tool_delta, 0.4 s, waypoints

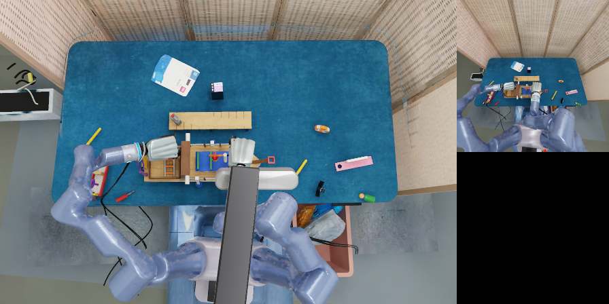R 22 1193 191, -29 96 -4, -1 3 100, 57, tips -36 74 134, -34 150 133, -28 83 92, -42 84 79, -72 98 93. L -231 1289 229, -5 99 11, 100 5 5, 54, tips 19 73 127, 16 146 128, 15 85 84, 29 85 71, 58 99 87. Camera 1422, 0 99 17, 100 0 0

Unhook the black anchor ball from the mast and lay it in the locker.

R499501501500500500443t502508497i503483498l500500500 L500500500500500500506i500500500
